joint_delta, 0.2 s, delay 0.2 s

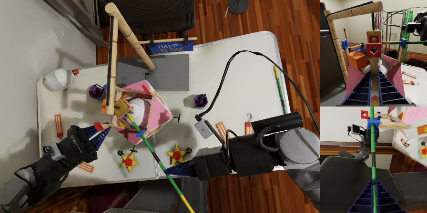R joints 0 -80 7 -119 -156 74 -103, 178 -126 400, -18 97 -15, 11 -13 -98, 7. L joints 22 55 -14 -141 -43 -14 11, 290 67 365, 58 -81 2, -81 -58 -1, 14. Camera 284 -201 903, 11 19 -98, 0 -98 -19

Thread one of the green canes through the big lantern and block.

R459513526511510493517497 L500500500500500500500486
